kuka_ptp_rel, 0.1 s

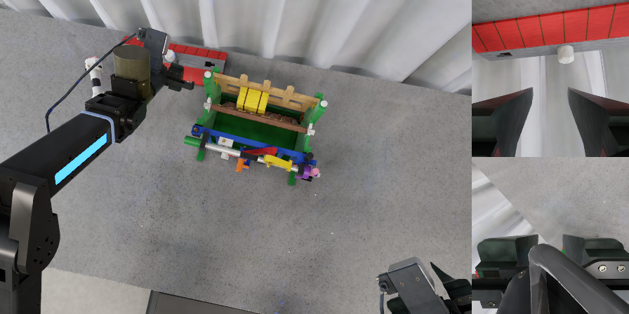R joints -12 61 37 -26 -1 -57, 290 -316 258, 64 -12 -76, -52 66 -54, 34. L joints -5 149 102 9 0 4, 646 201 102, 79 -7 -61, 13 99 5, 39. Camera 311 -16 768, 21 3 -98, 18 -98 1

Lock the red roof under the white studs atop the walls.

R: GRIP(35.1)
L: PTP_REL {A1 0.27, A2 3.10, A3 1.93, A4 2.54, A5 -0.62, A6 -1.29}
L: GRIP(39.9)
